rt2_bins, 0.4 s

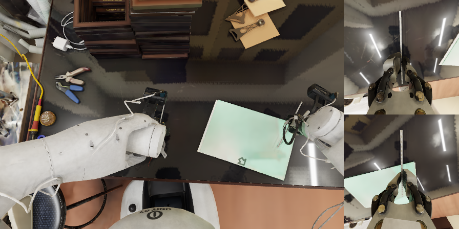R 325 -470 44, 22 -14 -97, -61 -80 -2, 3. L 356 -14 45, 23 -13 -96, -30 -95 6, 3. Camera 252 -47 775, 19 -2 -98, -9 -100 0

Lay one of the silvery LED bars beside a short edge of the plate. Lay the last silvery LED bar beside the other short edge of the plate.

0 108 126 128 128 128 140 255 131 90 128 126 129 119 255
